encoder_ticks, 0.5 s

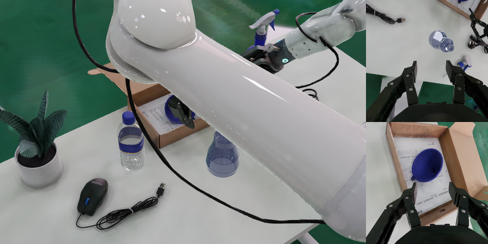R joints 119 -66 -141 66 -64 5 44, 631 -87 93, 59 40 -70, 81 -35 47, 60. L joints -147 69 106 -60 59 82 -145, 442 93 275, 6 -24 -97, 32 -91 24, 54. Camera -162 590 1050, 56 -42 -72, -61 -79 0
3402,1297,444,2796,1317,2109,2552,60,381,2829,3250,1366,2724,2986,394,54

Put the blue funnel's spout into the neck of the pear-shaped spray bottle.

3429,1194,290,2798,1474,2255,2449,60,381,2829,3250,1366,2724,2986,394,55
